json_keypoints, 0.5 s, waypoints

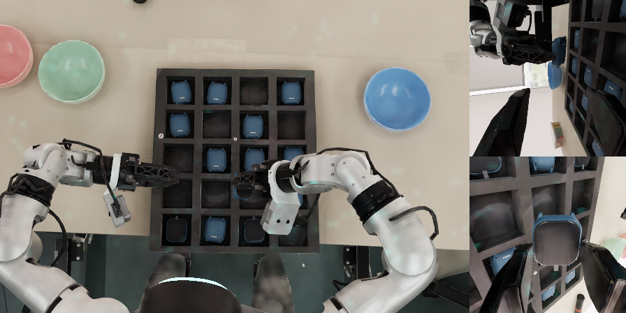R 253 -49 111, -1 61 -79, -1 79 61, 37. L 251 77 136, -1 -97 -22, 1 22 -97, 48. Camera 102 -36 987, 22 1 -97, 6 -100 0
{"right": {"points": [254.8, -122.5, 205.8, 253.7, -71.4, 93.5, 253.0, -26.2, 128.7]}, "left": {"points": [252.8, 193.6, 162.7, 251.9, 84.2, 102.7, 250.9, 69.1, 169.1]}}

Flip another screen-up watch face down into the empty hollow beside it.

{"right": {"points": [252.9, -139.7, 182.7, 253.8, -43.7, 107.2, 253.3, -22.8, 147.5]}, "left": {"points": [248.8, 171.2, 147.2, 246.2, 54.6, 102.8, 245.4, 48.7, 170.9]}}
